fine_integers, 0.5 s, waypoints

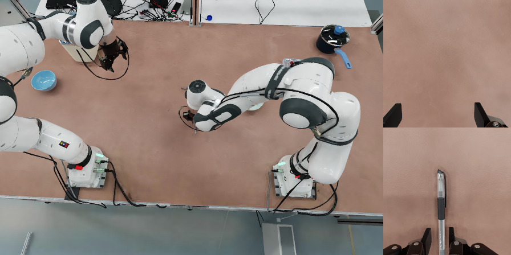R 241 -21 26, 0 -1 -100, 2 -100 1, 26. L 421 366 258, 0 0 -100, 84 -54 0, 89. Camera -249 -24 1133, 38 2 -93, 5 -100 0
24140,-2105,2563,31362,304,59,2633,42134,36572,25807,-27554,-15053,-27,8880

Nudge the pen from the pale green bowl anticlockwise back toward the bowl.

21820,1468,4969,31390,305,35,2584,42132,36566,25798,-27551,-15056,-35,8880
